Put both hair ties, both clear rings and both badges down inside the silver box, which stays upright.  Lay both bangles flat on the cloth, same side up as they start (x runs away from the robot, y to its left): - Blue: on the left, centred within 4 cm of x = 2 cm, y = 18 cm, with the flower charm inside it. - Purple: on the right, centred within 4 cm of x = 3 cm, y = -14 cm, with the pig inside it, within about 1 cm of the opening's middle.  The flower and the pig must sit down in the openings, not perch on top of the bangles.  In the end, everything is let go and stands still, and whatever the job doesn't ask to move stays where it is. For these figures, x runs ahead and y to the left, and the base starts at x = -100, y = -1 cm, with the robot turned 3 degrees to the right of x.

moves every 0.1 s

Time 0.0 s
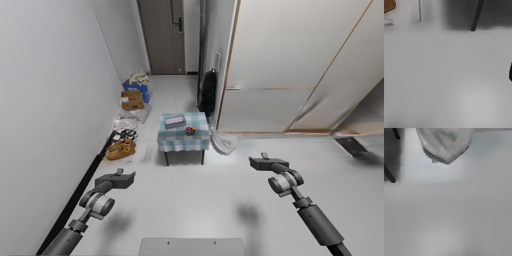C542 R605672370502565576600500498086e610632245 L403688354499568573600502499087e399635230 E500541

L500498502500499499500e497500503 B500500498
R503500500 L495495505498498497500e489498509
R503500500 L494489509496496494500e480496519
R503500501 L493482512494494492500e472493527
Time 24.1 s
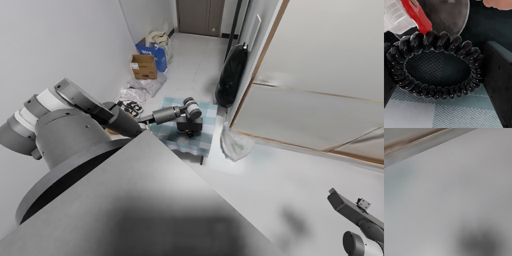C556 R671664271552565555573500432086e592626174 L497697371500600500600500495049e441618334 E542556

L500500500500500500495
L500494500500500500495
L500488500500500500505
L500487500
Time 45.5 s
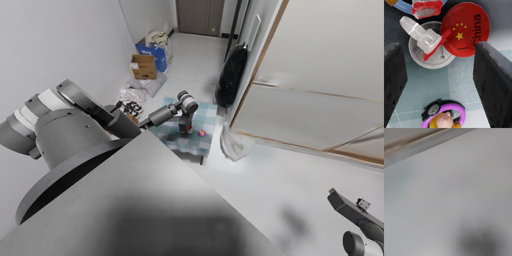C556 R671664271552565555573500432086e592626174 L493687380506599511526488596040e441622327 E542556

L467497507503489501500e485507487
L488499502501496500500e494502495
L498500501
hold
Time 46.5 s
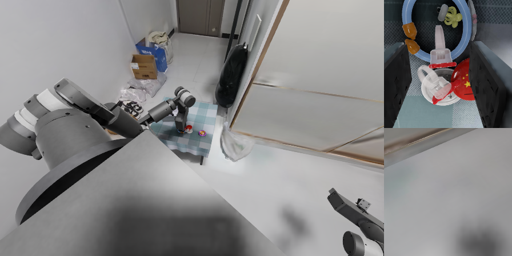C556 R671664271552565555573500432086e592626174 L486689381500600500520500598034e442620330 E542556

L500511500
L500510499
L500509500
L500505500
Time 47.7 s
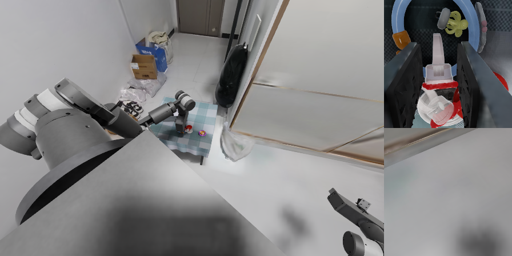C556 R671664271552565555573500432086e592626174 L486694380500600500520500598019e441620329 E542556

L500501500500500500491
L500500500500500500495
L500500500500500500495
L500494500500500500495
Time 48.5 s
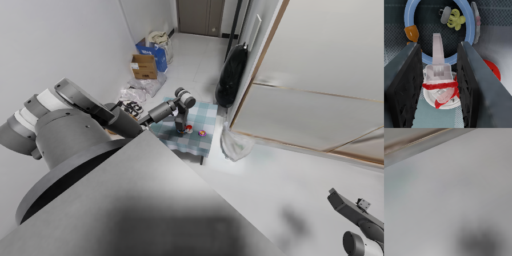C556 R671664271552565555573500432086e592626174 L486688380499600500520500598019e442620330 E542556

L500494500
hold
hold
hold
L500486516501504499500e499492515
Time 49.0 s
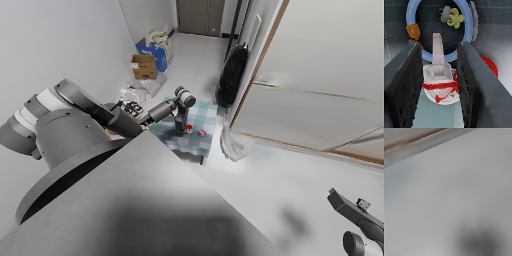C556 R671664271552565555573500432086e592626174 L486686381500600500522500598019e441618332 E542556

L498453550504513499500e495473544
L492427570506518500500e491456562
L490436556505513500500e491461548
L495472523502504500500e496482519
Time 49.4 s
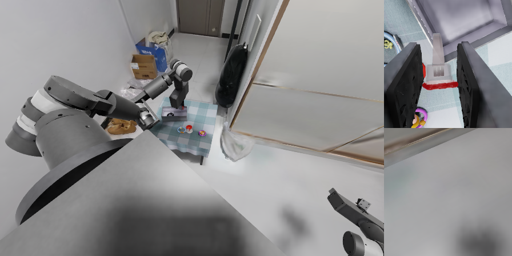C556 R671664271552565555573500432086e592626174 L483663404501600507540493592019e438606350 E542556

L499495504
hold
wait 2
L501507503501501499500e500501499
L503523511501504499500e502503497
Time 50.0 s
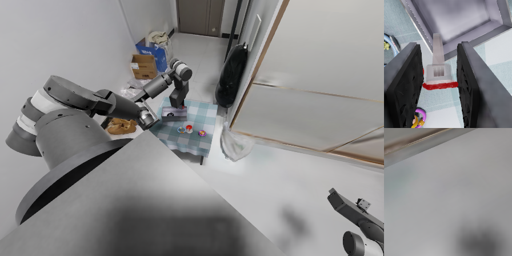C556 R671664271552565555573500432086e592626174 L483665405502600508542492591019e438605350 E542556

L503541518502508499500e505503496
L500552520503510499500e505505494
L496554518504511500500e505505494
L494547512504510501500e504505494
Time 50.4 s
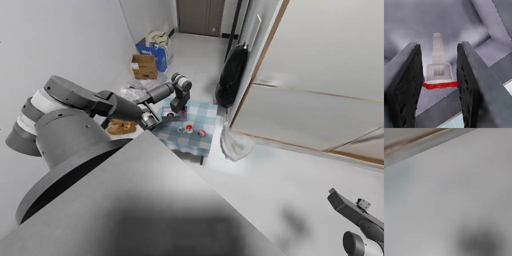C556 R671664271552565555573500432086e592626174 L482686413504599512555488582019e441607349 E542556

L495529506502506500500e503503496
L498511501e501501499
hold
hold
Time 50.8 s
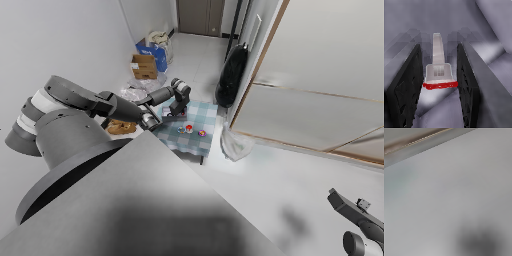C556 R671664271552565555573500432086e592626174 L481692414504599513558487580019e441607348 E542556

hold
hold
L500499500500500500514
L500498500500500500509
hold
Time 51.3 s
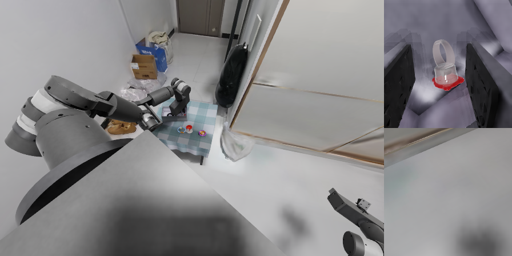C556 R671664271552565555573500432086e592626174 L482691414505599513558487580030e441607348 E542556

hold
hold
hold
L500496500e500499501
L501485500e497499502
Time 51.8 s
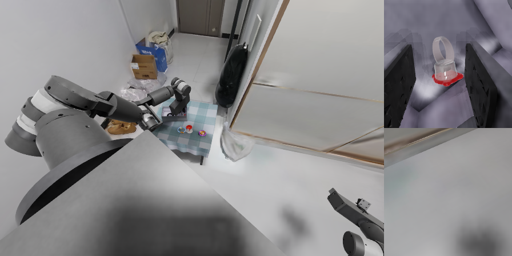C556 R671664271552565555573500432086e592626174 L482690414505599513558487580029e441607348 E542556

L501473499500502500500e493499503
L500463496500504500500e490499503
L498458493500504500500e488498504
L496458490500505501500e487498504
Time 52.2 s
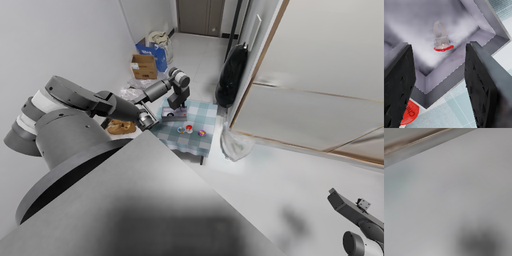C556 R671664271552565555573500432086e592626174 L482673412505599513563487577029e437607349 E542556

L495463488500505501500e489498503
L495470489501504501500e491499502
L495483493e494499501
L498494498e498500501
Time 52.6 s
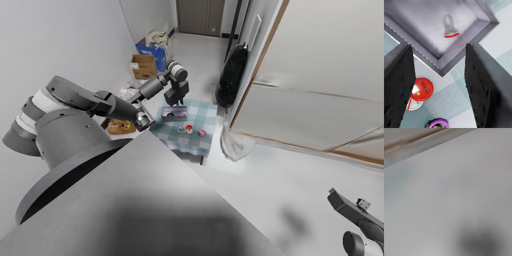C556 R671664271552565555573500432086e592626174 L480663408505599514566487574029e433606350 E542556

hold
hold
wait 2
L503509493500503501500e499504497
L512530476501509504500e498514487
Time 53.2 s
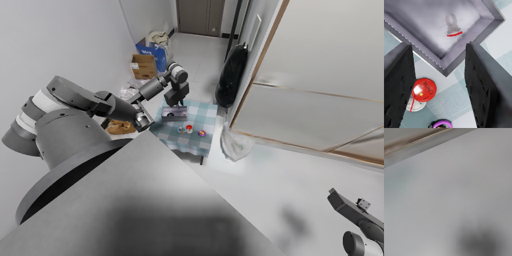C556 R671664271552565555573500432086e592626174 L481666405503599514569488571029e433608348 E542556

L521551454501516505500e497523476
L528558436500520503500e494527469
L525551433500518501500e493524469
L517533451499512500500e495516478
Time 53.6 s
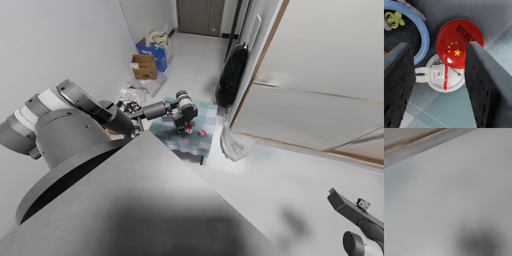C556 R671664271552565555573500432086e592626174 L492687380503599513586490551029e431617337 E542556

L506513480499504500500e499506492
L501502497
hold
hold
hold
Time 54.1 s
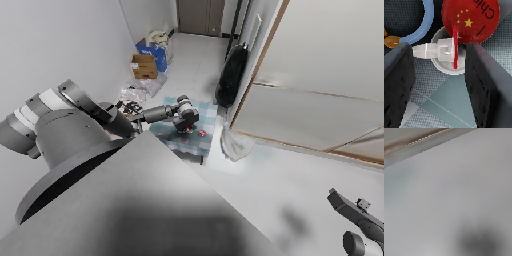C556 R671664271552565555573500432086e592626174 L493689377504599513587490549029e431618336 E542556

L499503498492501502516
L497505497485501504516
L500505499491500502500
L501506500
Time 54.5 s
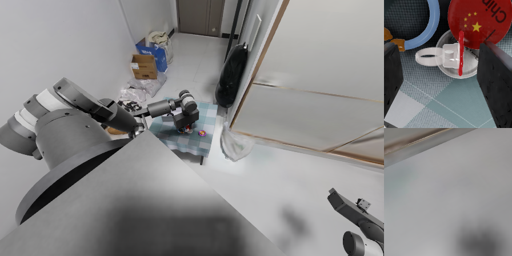C556 R671664271552565555573500432086e592626174 L492691378501600501587499549045e435615340 E542556

L500507500
L500507500
L500504500
L500503500
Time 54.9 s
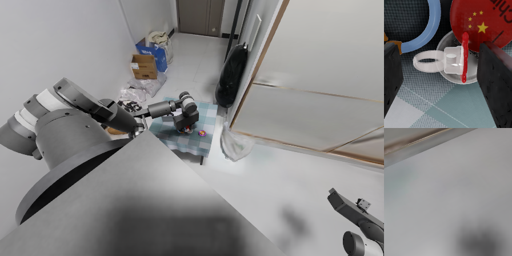C556 R671664271552565555573500432086e592626174 L492693377501600500587499549045e435615340 E542556

L500504500
L500503500500500500495
L500501500500500500495
L500500500500500500490
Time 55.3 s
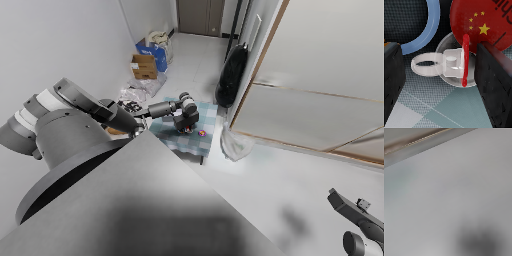C556 R671664271552565555573500432086e592626174 L492694377501600500587499549039e435615340 E542556

L500500500500500500490
L500500500500500500490
L500500500500500500490
L500500500500500500490
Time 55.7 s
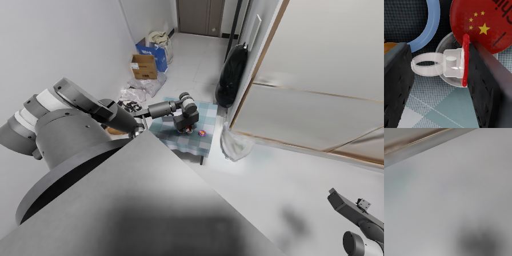C556 R671664271552565555573500432086e592626174 L492694377501600500587499549031e435615340 E542556

L500500500500500500495
L500500500500500500495
L500494500500500500495
L500488500500500500505
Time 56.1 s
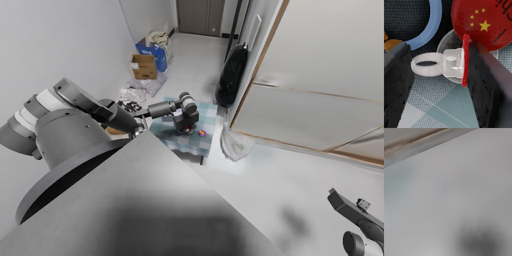C556 R671664271552565555573500432086e592626174 L492693377501600500587500549031e435615340 E542556

L500486500
L500491500
L500498500
hold
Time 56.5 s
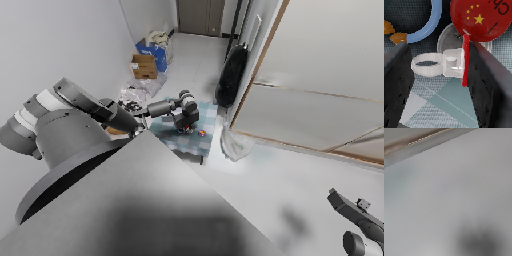C556 R671664271552565555573500432086e592626174 L492690376501600500587500548031e435614341 E542556

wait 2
L496495507500501500500e498496506
L487481525501505500500e489486519
L476465544503509500500e479473533
L468452553504511500500e471462538
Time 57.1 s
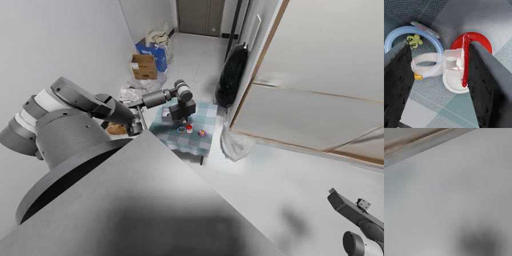C556 R671664271552565555573500432086e592626174 L485679390501600502592498540031e429607349 E542556

L467447551504511500500e469458535
L471453540504509500500e473462527
L480469525503505500500e482475515
L492488509e493490505
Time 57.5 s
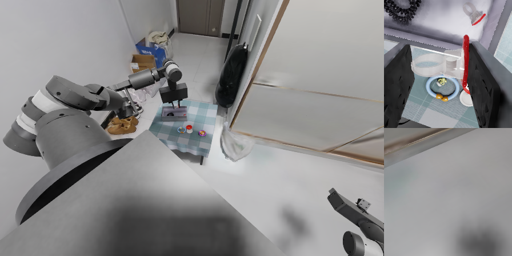C556 R671664271552565555573500432086e592626174 L474663404501600507596497529031e419594359 E542556

L499498501
hold
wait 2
L501508502500502499500e500503498
L501529507501506499500e501510494
